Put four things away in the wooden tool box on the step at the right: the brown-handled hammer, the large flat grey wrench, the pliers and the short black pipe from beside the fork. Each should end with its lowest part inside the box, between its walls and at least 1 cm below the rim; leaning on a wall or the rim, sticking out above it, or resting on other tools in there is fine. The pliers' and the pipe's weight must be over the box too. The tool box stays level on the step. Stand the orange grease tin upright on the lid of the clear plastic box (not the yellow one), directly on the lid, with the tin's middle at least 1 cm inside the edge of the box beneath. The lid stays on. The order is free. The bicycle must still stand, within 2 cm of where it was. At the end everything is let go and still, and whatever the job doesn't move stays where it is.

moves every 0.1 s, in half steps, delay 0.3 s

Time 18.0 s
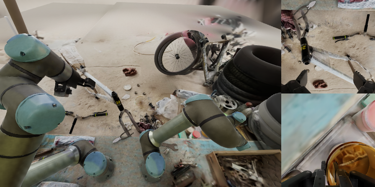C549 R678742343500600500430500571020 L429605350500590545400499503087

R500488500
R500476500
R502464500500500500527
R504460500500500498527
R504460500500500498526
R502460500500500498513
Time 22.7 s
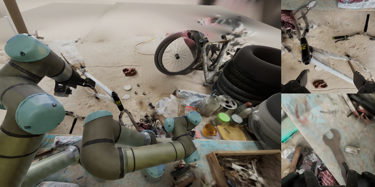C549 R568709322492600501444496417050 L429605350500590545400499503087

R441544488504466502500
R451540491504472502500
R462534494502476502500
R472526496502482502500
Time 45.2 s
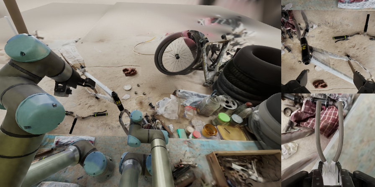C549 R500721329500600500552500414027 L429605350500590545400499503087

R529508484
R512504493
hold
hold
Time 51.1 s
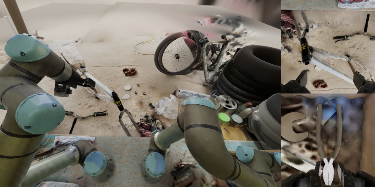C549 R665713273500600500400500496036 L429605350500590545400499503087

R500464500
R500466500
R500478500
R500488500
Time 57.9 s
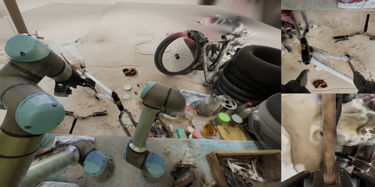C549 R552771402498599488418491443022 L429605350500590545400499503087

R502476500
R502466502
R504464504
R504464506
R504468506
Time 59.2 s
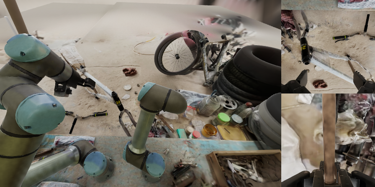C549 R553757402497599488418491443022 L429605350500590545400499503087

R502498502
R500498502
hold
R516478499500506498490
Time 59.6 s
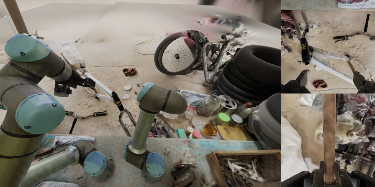C549 R554754403497599488418491443022 L429605350500590545400499503087

R555426487500522498490
R602360468500540498490
R625318446502550500490
R612324437502548500490
R575374445502534500490
R534438474502518500490
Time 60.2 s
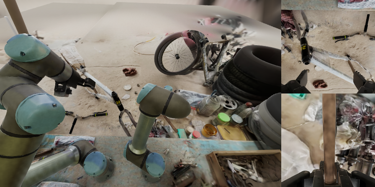C549 R565739399496599488410491457022 L429605350500590545400499503087

R508482494
hold
hold
hold
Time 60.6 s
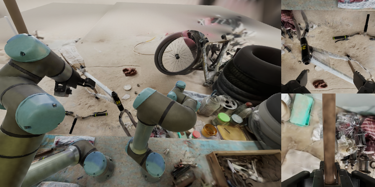C549 R577719391494599489404491474022 L429605350500590545400499503087

R510498503500502498490
R537492508500510498490
R579486513500520498490
R621480515500532500490
R659476512500540502490
R694472502500550502490
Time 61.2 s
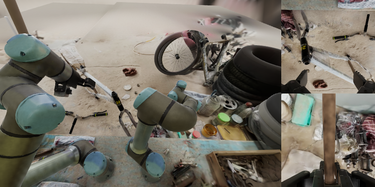C549 R581718392494599490403492478022 L429605350500590545400499503087

R728470486500558500490
R752468460498566500490
R768468431498570500490
R778470399500572502490
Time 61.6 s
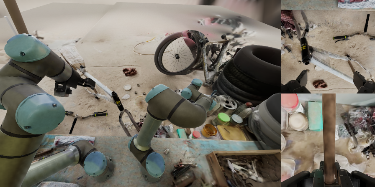C549 R611713393492599493400492504022 L429605350500590545400499503087

R776474367500574500490
R674486403500548502490
R667488384500550502490
R673488351500556502490
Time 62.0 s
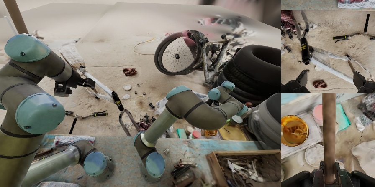C549 R659707380489599497412492546022 L429605350500590545400499503087

R660490364500550500490
R635494355500546502490
R634496331500550502490
R673490257500570500490
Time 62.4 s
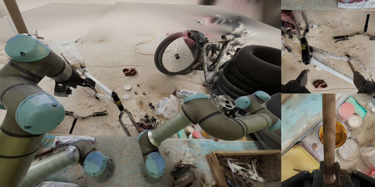C549 R693703356489599501433492574022 L429605350500590545400499503087

R636498263500564502490
R607500279500556502490
R580502303500548502490
R556504334500540502490
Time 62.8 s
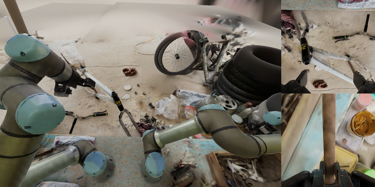C549 R719701323490599505462492592022 L429605350500590545400499503087

R534504376500530502490
R519506425500518502490
R506506468500508502490
R502506492
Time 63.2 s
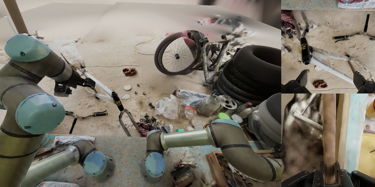C549 R733700289491599508490491599022 L429605350500590545400499503087

R500504502
R500504502
R500506502
R498506502
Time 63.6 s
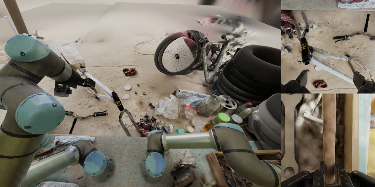C549 R734701282491599508496491600022 L429605350500590545400499503087

R500504502
R500504502
hold
hold
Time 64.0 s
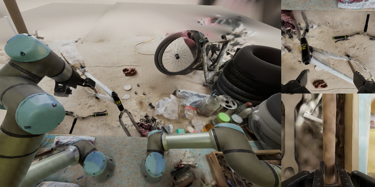C549 R735701282491599508496491600022 L429605350500590545400499503087

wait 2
R500516502
R500526502
R500536500
R498534500
R498532500
R500528500
R502524500
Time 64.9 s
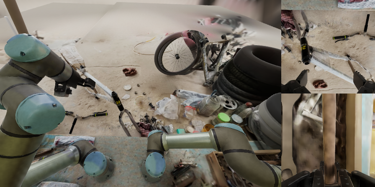C549 R735705282490599508496491600022 L429605350500590545400499503087

R500526500
R500532500
R500530500
R500522500
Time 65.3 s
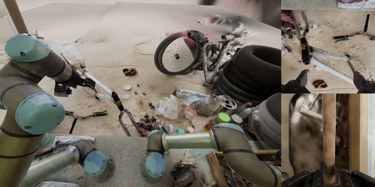C549 R735711282490599508496491600022 L429605350500590545400499503087

R498520500
R500512500500500500518
R500506500500500500518
R500506500500500500518
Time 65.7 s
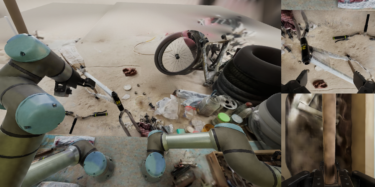C549 R734716282490599508496491600022 L429605350500590545400499503087

R498504500500500500509
hold
hold
R500486500
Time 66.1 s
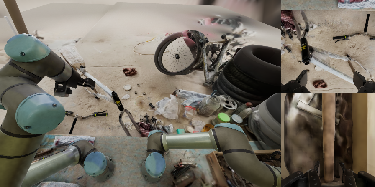C549 R735717282491599508496491600040 L429605350500590545400499503087

R500474500
R500464500
R500462500
R500462500
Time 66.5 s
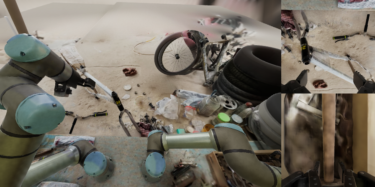C549 R734716282490599508496491600040 L429605350500590545400499503087

R500462500
R500462500
R500464500
R500462500
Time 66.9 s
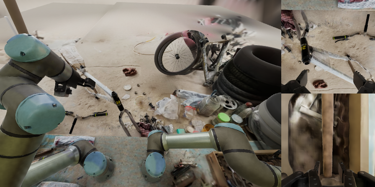C549 R734710282490599508496491600040 L429605350500590545400499503087

R500470500
R500482500
R500496500
hold
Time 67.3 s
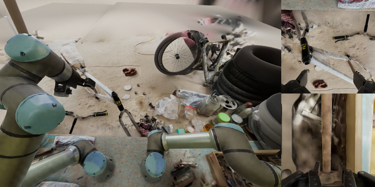C549 R735704282491599508496491600040 L429605350500590545400499503087

hold
hold
R495500514500496500500
R485502557502482500500
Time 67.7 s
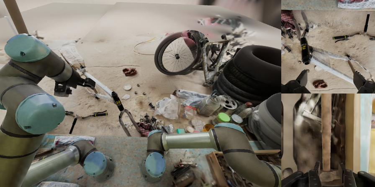C549 R735703282491599508496491600040 L429605350500590545400499503087

R467502616504462500500
R443500678506442498500
R411502720508426498500
R375504750510414497500
R340508762512404497500
R384506671508436498500
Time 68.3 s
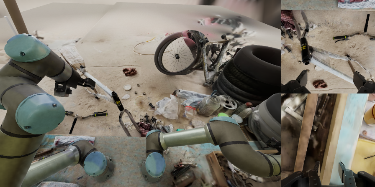C549 R727704304489599508471489595040 L429605350500590545400499503087

R364508665510434497500
R328514673510424497500
R343512654508432500500
R336512632508434500500
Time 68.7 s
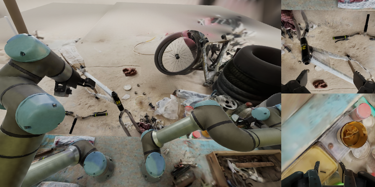C549 R704706344486599508429484569040 L429605350500590545400499503087

R313518624510428499500
R328518609510436499500
R339512584510442499500
R338518568508444500500
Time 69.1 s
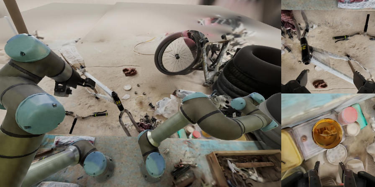C549 R675709370483598507407482533040 L429605350500590545400499503087

R292524579510430499500
R343516550508446500500
R399510526506466500500
R457502511502486500500
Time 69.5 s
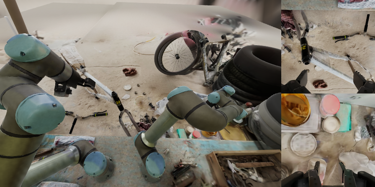C549 R642712387480598505402481492040 L429605350500590545400499503087

R488500503
hold
hold
hold
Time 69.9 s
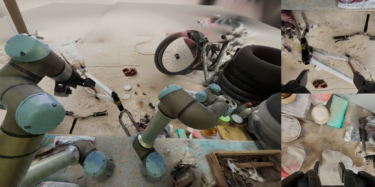C549 R625714392480598504406481472040 L429605350500590545400499503087

R481508509500492500500
R428530532504474502500
R349562561506446502500
R266590574510422503500
R204606566514402505500
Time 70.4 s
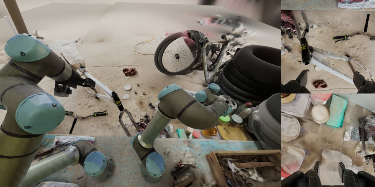C549 R623715393479598504407481470040 L429605350500590545400499503087

R294570535510432505500
R276572512510426505500
R244578482512416505500
R268572478510424505500
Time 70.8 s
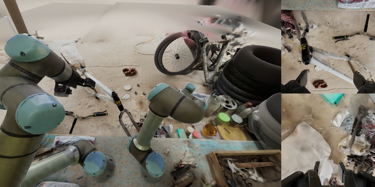C549 R582731404476597499432482429040 L429605350500590545400499503087

R287562451510428507500
R289558427510426507500
R309552430508434507500
R353538429508444505500
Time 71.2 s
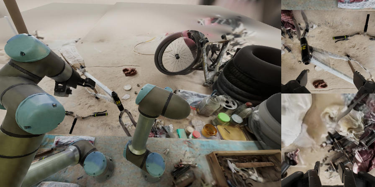C549 R542743402474596494471486405040 L429605350500590545400499503087

R384530431506454506500
R381530425506452506500
R452510467502480504500
R490502493
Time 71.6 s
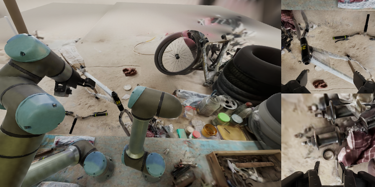C549 R511752390473596489510491401040 L429605350500590545400499503087

hold
hold
hold
R498512498500504502494
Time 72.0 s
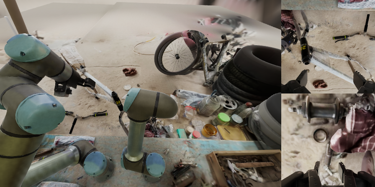C549 R500755383473595486524493403040 L429605350500590545400499503087

R496522496500510506494
R494532494498514508494
R496526496498512508500
R496528494498510508500
R496530494498512508500
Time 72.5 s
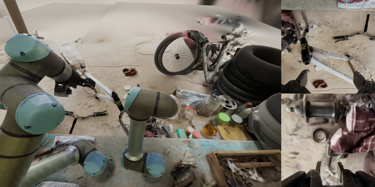C549 R500757382470595487521494402034 L429605350500590545400499503087

R494534492497514510500
R496528494496512508500
R494526494498506504500
R492528496
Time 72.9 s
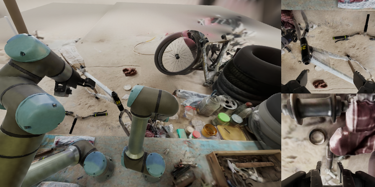C549 R499761382465593489515494401033 L429605350500590545400499503087

R486532495
R490526495
R490518495
R494514496
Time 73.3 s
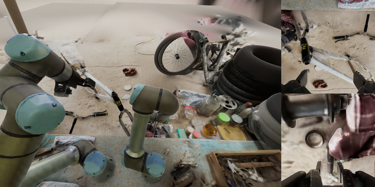C549 R498767381462592490510493401033 L429605350500590545400499503087

R494510496500500500467
R498506498500500500467
R498502498500500500468
R498502498500498500483
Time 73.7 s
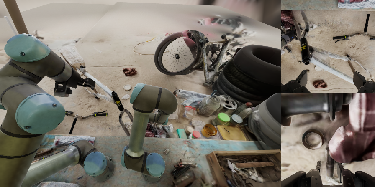C549 R496770381462592490510493401033 L429605350500590545400499503087

R498502498500498500483
R498502498500498500483
hold
hold
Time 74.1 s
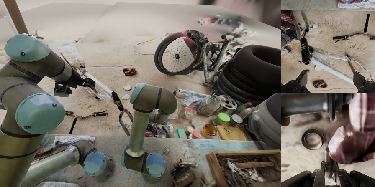C549 R496771381462592490510493401018 L429605350500590545400499503087

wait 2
R493500508
R487498519
R484496527
R489498519
R493488512
R493480508
